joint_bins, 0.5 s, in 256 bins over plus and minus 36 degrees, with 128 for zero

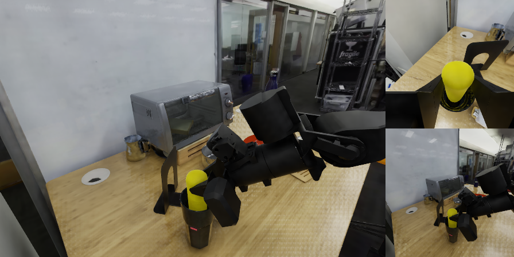R joints 32 107 87 -12 0 1, 470 290 167, 72 44 -54, 51 -86 -1, 36. Camera 246 482 423, 71 -57 -42, -64 -77 -3

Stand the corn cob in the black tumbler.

128 129 121 136 128 128 0
